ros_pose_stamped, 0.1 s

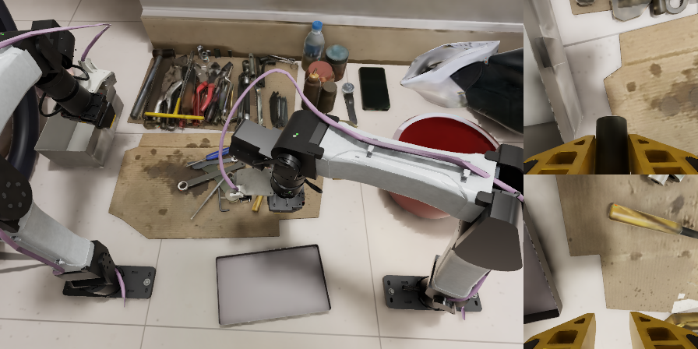R 163 -26 140, 10 6 -99, 99 4 10, 22. L 338 401 157, 17 -2 -99, -19 -98 -1, 20. Camera -83 -6 722, 46 4 -89, 4 -100 -2
right_pose: {position: {x: 0.1632, y: -0.0261, z: 0.1401}, orientation: {x: 0.692, y: 0.719, z: 0.056, w: 0.013}}
right_gripper: {position: 0.0221}
left_pose: {position: {x: 0.3378, y: 0.4007, z: 0.1568}, orientation: {x: 0.992, y: -0.094, z: 0.084, w: 0.001}}
left_gripper: {position: 0.0204}

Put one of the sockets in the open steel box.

right_pose: {position: {x: 0.1673, y: 0.0022, z: 0.1365}, orientation: {x: 0.637, y: 0.767, z: 0.069, w: 0.009}}
right_gripper: {position: 0.0214}
left_pose: {position: {x: 0.3424, y: 0.4312, z: 0.1493}, orientation: {x: 0.995, y: -0.078, z: 0.068, w: 0.006}}
left_gripper: {position: 0.0000}
